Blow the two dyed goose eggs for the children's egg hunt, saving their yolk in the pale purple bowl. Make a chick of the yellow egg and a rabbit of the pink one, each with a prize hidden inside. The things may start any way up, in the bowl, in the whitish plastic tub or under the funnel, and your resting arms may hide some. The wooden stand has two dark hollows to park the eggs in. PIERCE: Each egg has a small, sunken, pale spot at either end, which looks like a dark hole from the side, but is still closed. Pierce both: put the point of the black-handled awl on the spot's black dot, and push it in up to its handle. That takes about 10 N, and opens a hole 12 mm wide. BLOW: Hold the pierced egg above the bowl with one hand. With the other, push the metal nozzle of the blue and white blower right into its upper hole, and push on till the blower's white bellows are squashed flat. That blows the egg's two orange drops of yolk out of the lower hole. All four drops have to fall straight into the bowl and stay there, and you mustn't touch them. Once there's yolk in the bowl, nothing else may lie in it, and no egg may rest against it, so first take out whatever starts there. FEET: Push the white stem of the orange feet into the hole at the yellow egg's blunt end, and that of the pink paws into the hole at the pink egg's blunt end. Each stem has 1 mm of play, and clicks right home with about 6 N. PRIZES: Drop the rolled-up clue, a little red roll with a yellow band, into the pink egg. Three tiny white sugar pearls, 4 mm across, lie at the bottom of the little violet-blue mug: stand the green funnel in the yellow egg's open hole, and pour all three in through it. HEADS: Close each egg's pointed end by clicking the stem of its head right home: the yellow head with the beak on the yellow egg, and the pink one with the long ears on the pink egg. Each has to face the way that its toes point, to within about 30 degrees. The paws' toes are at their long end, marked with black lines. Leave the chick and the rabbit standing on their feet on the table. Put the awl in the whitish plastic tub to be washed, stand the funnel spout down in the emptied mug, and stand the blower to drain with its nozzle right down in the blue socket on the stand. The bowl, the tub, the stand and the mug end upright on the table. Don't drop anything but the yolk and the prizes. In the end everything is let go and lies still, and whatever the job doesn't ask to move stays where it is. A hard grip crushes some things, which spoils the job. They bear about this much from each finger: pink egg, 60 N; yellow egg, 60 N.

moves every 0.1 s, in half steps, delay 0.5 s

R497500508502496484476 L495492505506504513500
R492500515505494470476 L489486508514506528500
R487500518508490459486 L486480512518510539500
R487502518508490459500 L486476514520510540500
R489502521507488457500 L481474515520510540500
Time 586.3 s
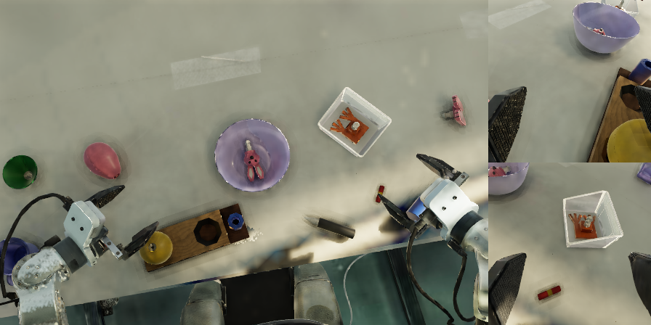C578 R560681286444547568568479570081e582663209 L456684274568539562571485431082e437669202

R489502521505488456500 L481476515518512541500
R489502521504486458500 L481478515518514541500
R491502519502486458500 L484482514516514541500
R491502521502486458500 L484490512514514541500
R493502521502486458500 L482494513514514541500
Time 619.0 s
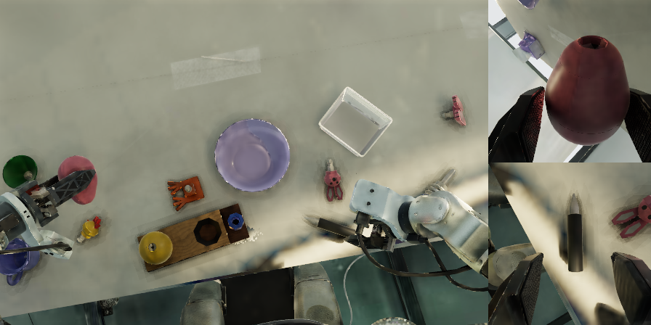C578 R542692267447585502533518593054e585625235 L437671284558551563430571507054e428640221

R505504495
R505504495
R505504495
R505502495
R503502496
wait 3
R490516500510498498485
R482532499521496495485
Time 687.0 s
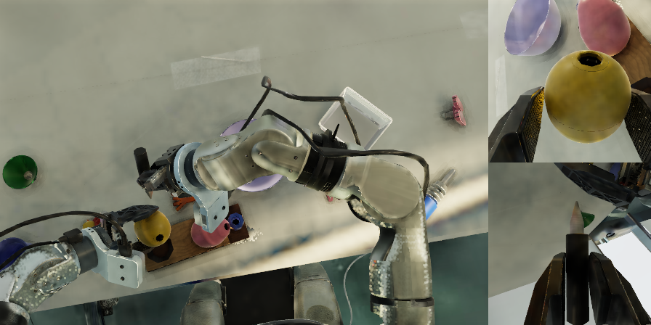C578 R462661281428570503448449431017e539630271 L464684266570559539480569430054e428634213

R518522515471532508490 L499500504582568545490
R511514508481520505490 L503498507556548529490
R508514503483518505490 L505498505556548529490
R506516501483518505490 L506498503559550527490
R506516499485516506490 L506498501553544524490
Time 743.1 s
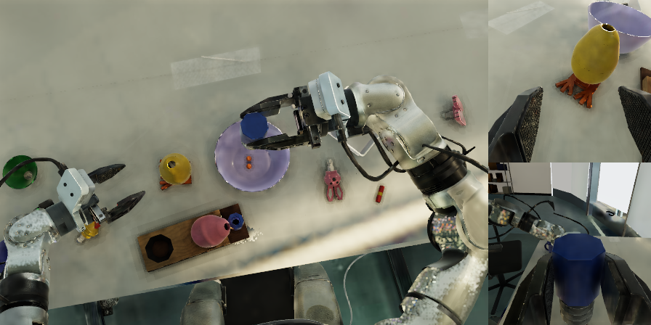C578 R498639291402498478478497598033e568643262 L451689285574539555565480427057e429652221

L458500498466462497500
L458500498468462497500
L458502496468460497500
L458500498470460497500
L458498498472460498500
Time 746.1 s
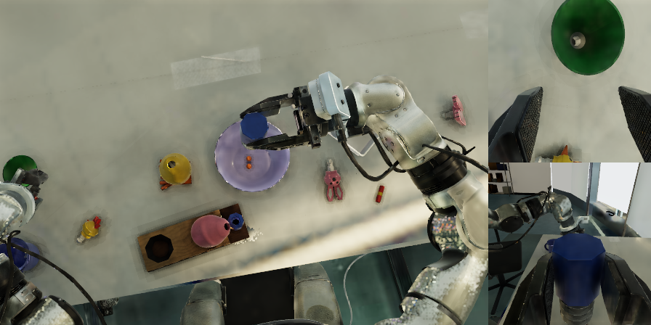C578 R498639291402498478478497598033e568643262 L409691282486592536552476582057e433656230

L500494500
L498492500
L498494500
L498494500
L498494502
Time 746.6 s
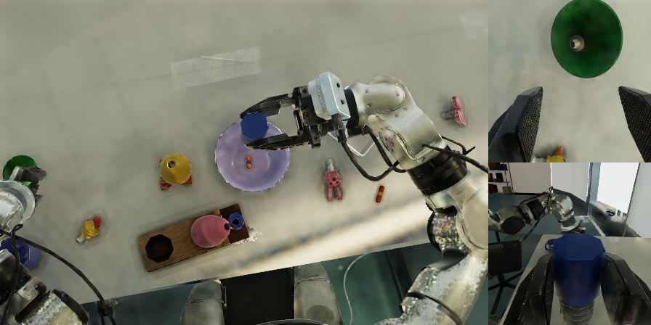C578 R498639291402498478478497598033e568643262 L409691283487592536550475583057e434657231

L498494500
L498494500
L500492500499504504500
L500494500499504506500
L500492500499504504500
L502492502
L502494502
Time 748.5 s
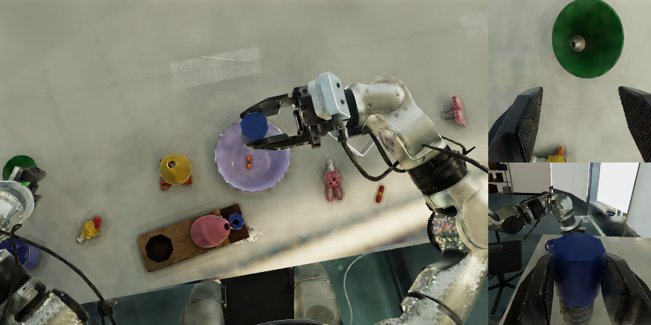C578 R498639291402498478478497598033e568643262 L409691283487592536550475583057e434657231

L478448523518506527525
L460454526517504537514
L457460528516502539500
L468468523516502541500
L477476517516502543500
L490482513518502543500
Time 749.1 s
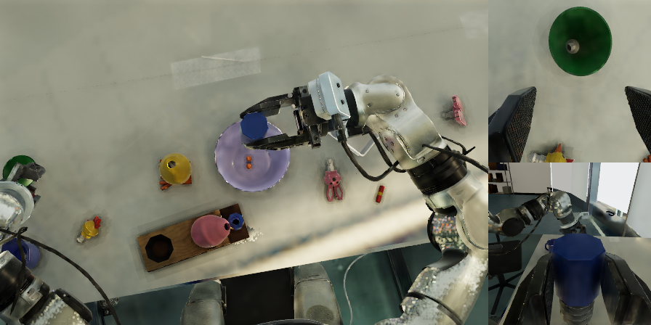C578 R498639291402498478478497598033e568643262 L408685284480589541553474581079e435659230

L498482514518502543500e519544481
L502482512517500545500e521544481
L498478510515498545500
L504484503515496547500
L514490502513496545500
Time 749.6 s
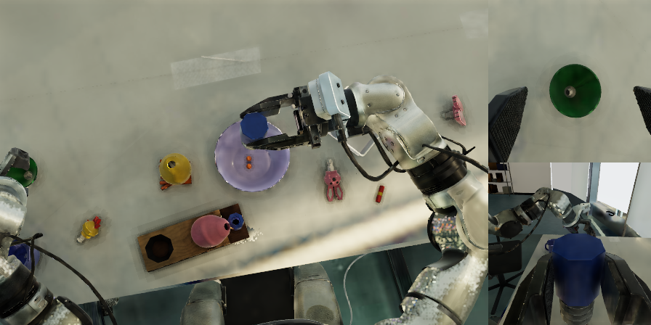C578 R498639291402498478478497598033e568643262 L401682287457575551558480579080e436662227

L527500496513496545500
L533502493512496540500
L531500493509498532500
L529496494508500526500
L525500496505500521500
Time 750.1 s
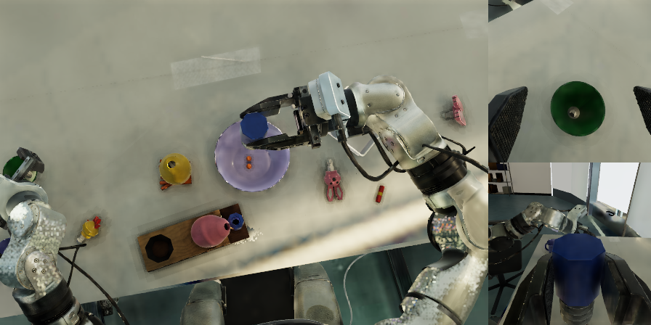C578 R498639291402498478478497598033e568643262 L402682288436553556560489579080e441672221

L525504496503500519500
L521502497502500514500
L521502497502500512500
L519502497502500512500
L519504495502500512500
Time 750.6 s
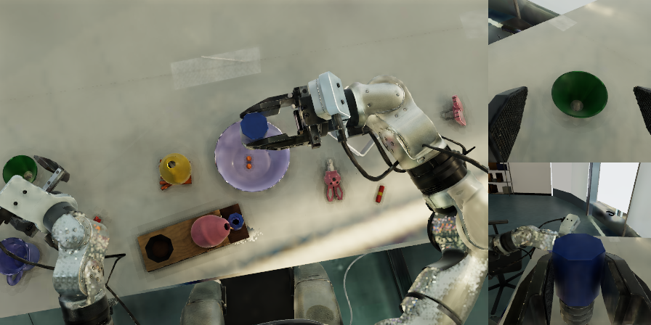C578 R498639291402498478478497598033e568643262 L407685285425535556559496581080e446678215

L519504497500500512500
L514502498499502508500
L510500502
L508500501
L508498503
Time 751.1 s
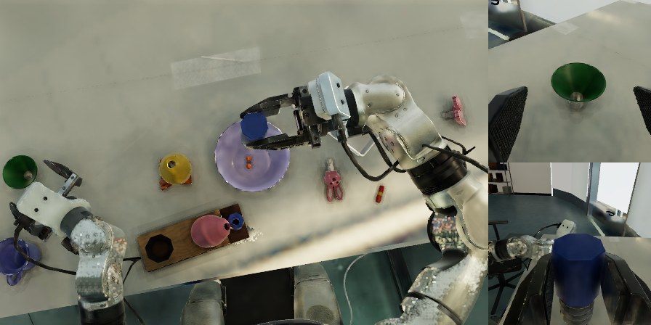C578 R498639291402498478478497598033e568643262 L410687284421528555557499582080e449681213

L508498503
L508498503
L508498503
L508498503
L506498501
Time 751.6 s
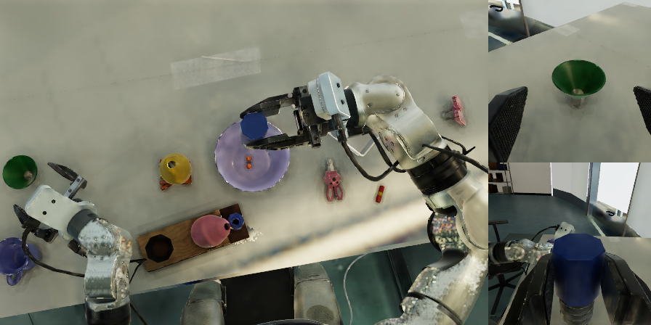C578 R498639291402498478478497598033e568643262 L411687283420526555557500582080e450681212

hold
hold
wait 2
L484514510
L469526520
L471524516
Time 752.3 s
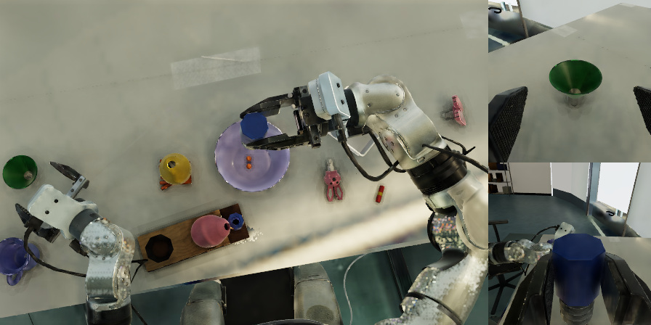C578 R498639291402498478478497598033e568643262 L412687283421525556558501582080e450681212

L470518514
L469512516500498500500
L474508514
L476508511
L478506513
L478504515
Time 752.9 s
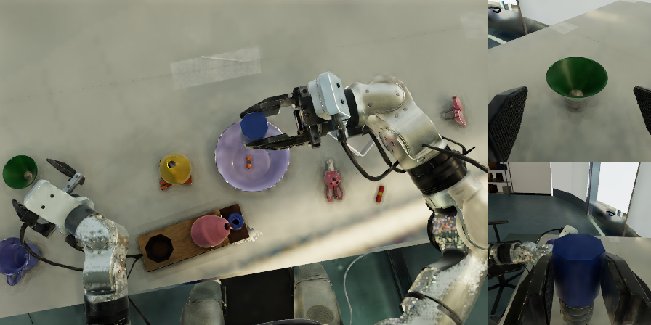C578 R498639291402498478478497598033e568643262 L408691286421526556558502581080e450681214

L485502508
L485502506
L485500508
L482500511
L484500512
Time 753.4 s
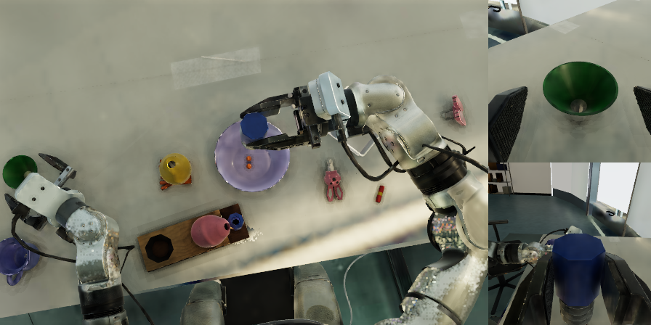C578 R498639291402498478478497598033e568643262 L403693289421526555558502582080e449680218

L484500510
L489498504
L493496503
L497494504502500500460
L497494504502500500460
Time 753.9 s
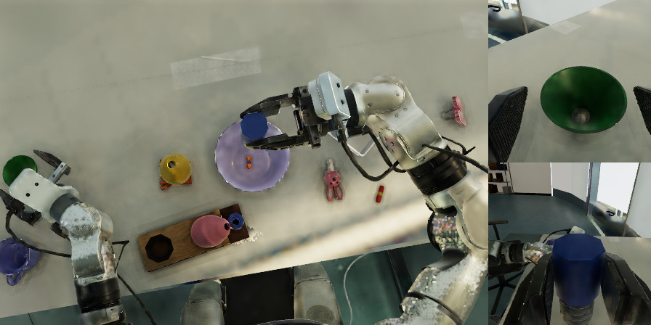C578 R498639291402498478478497598033e568643262 L400694291421526555557503582080e449679220

L497494504502500500460
L497494504502500500460
L497494504502500500460
L498496502502498500460
hold
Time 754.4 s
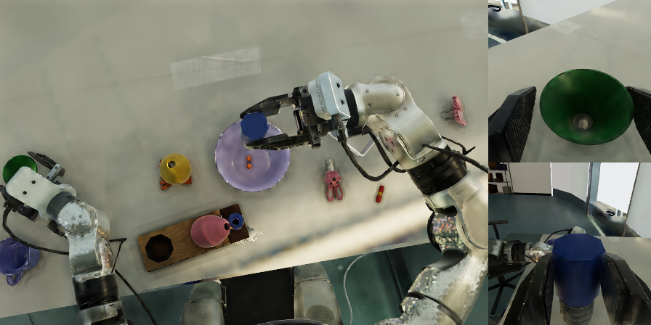C578 R498639291402498478478497598033e568643262 L399694291421527555557503582059e448679221

hold
hold
hold
hold
hold
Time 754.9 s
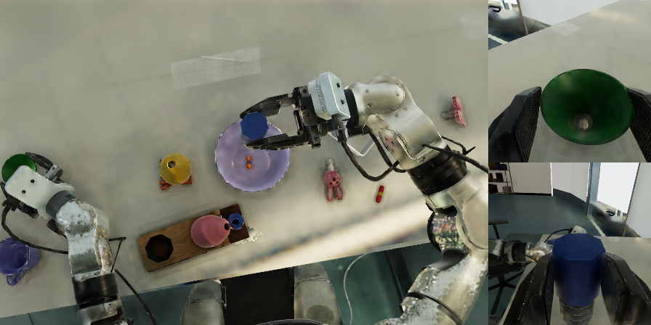C578 R498639291402498478478497598033e568643262 L399694291420526555557502582059e448678221

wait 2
R498498500508506501490 L506480501498504498490
R494494499516510502490 L510458500
R490504497528514504490 L526452502497514495490
R488514496534518505490 L538460502495522493490
R488524496538522504490 L556468503491532493490
R487524494542522504490 L568474504491538491490
R487524494542522502490 L576478504491542491490
R485526494542522502490 L578478504491544491490
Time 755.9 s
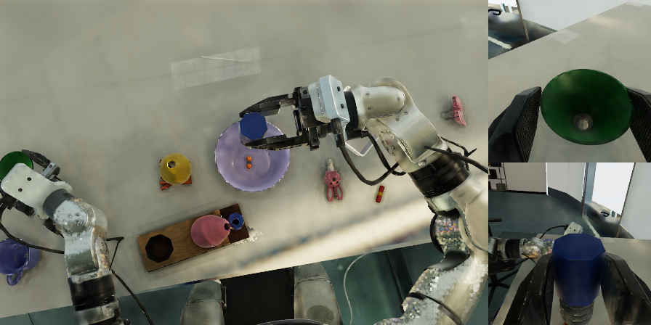C578 R497638291401499483483490598033e570644261 L400688292422526556559503581059e446678220

R484528496542522500490 L580478504493546491490
R485532494542520500490 L579480502493546491490
R485532492542520500490 L579482500495546493490
R485534492540520500490 L579480500495544493490
R485532492541520498490 L579480500497544493490
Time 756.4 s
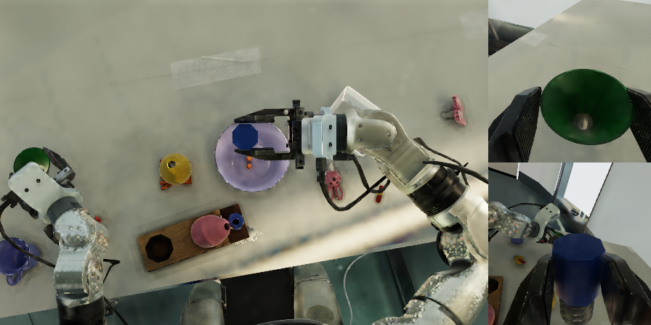C578 R494644291400499500501462592033e572648258 L414681292440533573578505562059e442675214

R485532492541522498490 L579480500497544493490
R483532489541522496490e498532488 L577482498497546495490
R483534489539522496490e496534487 L577482498499546496490
R485530494541522494490 L576482495501544496490
R488528496541524494490 L576482495501544494490
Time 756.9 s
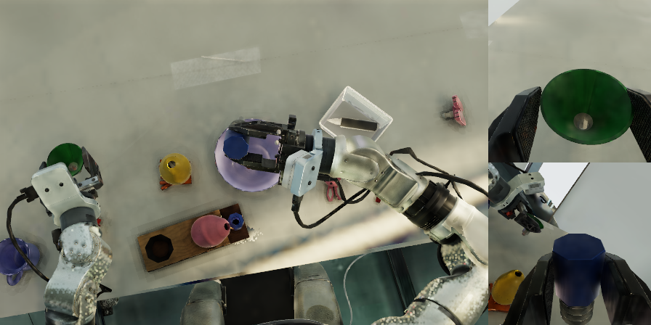C578 R492651291402497517515435575033e573652255 L430676293469537588595503532059e438671211

R487534492539522494490 L576482495503544496490
R485534490539522494490 L575482497505544497490
R485532490540522492490 L573482497507542497490
R487530490535522493490 L563482499507536497490
R491522493527516494490 L545486499504526499490
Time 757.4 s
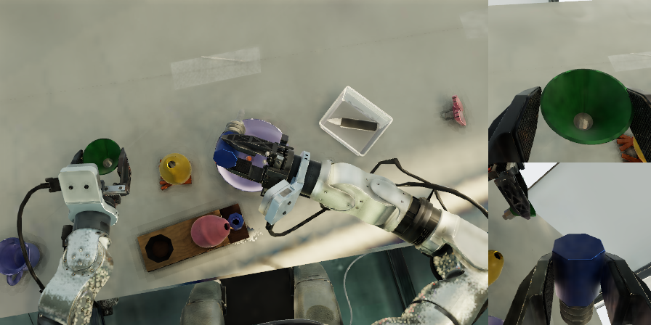C578 R489657291406492533524416549033e572658253 L447671293501536593600501499059e435668210

R495512491515508496490 L537494498504522499490
R497506491506502499490 L531500499502518498490
R498504490 L526500500504516499490
R498504490 L518502501503512496490
R498504490 L510508500500508498490
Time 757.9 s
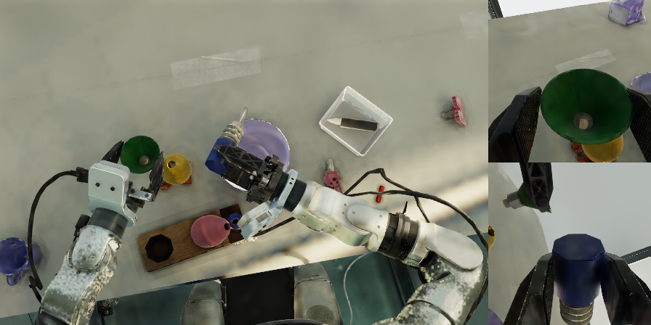C578 R486663291412486545525406521033e570663252 L462667293529532590595500469059e434666212

R498504490 L504512501
R498504490 L502516500500502498490
R498504490 L502518500501502496490
R498504490 L502520500500504498490
R497502491 L500512500
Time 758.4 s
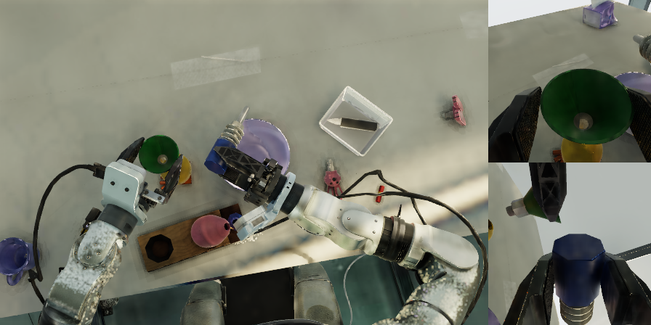C578 R486663291413486546525405518033e570664252 L468667293540529587591500458059e434666213

R497500495 L498508500
L496504499
L496504499
L494504499
L496504499
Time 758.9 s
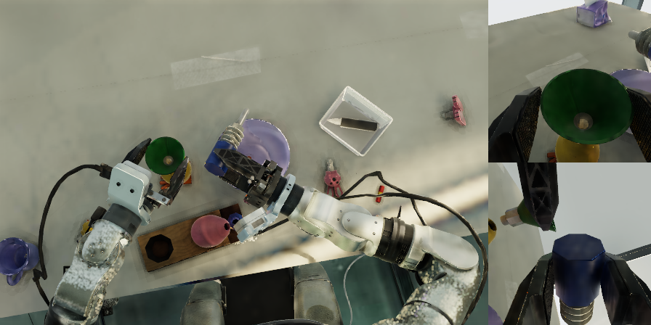C578 R486664290412486546525405518033e570664251 L470669293543528586589501455059e435667213

L496504499
L494504499
L494504499
L494504499
L496502499
L496502499
L496502501
hold
L496502499
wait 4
L499504504490498502490
